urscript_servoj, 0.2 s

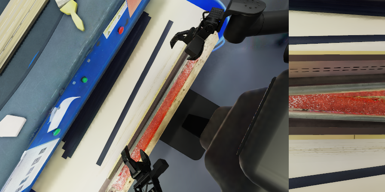R joints 35 -51 -1 -138 28 29 65, 247 -250 128, 14 32 -94, 99 -2 14, 95. L joints 69 31 21 -134 -45 -7 -26, 208 278 124, 58 -30 -75, -80 -2 -60, 95. Camera 268 57 861, 3 -4 -100, -85 -52 0
servoj([0.6183, -0.8857, -0.0176, -2.4122, 0.4906, 0.5129, 1.1335]) # right
rq_move(0) # right
servoj([1.1974, 0.5374, 0.3655, -2.3438, -0.7915, -0.1222, -0.4608]) # left
rq_move(0) # left

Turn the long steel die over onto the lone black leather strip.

servoj([0.6075, -0.8977, 0.0024, -2.4071, 0.5003, 0.5126, 1.1376]) # right
servoj([1.2034, 0.5420, 0.3583, -2.3386, -0.8106, -0.1275, -0.4556]) # left
